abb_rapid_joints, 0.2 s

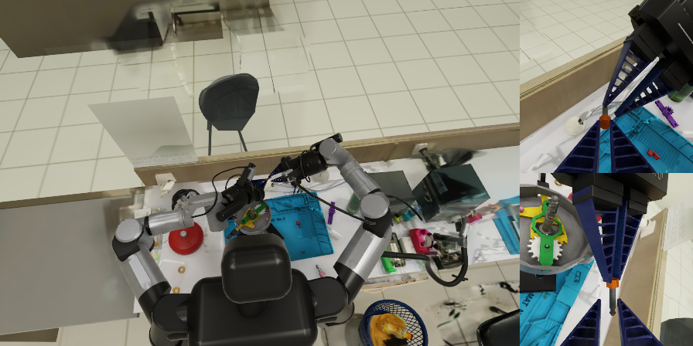R joints -93 -68 86 -64 -158 66 143, 491 -120 290, 3 82 -58, 76 36 54, 19. L joints -82 53 -66 -115 38 44 25, 478 -89 297, 61 -66 -44, -69 -72 13, 12. Camera -83 -35 1323, 50 -3 -86, -11 -99 -2
T_ROB_R: MoveAbsJ [-93.1,-67.5,85.6,-64.5,-157.6,66.4,143.3], vmax, fine, tool0;
T_ROB_R: g_MoveTo 19.1;
T_ROB_L: MoveAbsJ [-82.5,52.7,-66.4,-114.8,38.1,43.7,25.1], vmax, fine, tool0;
T_ROB_L: g_MoveTo 12.2;

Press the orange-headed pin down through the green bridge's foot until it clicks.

T_ROB_R: MoveAbsJ [-94.1,-70.7,86.3,-63.9,-157.8,70.0,141.1], vmax, fine, tool0;
T_ROB_R: g_MoveTo 19.6;
T_ROB_L: g_MoveTo 0.0;
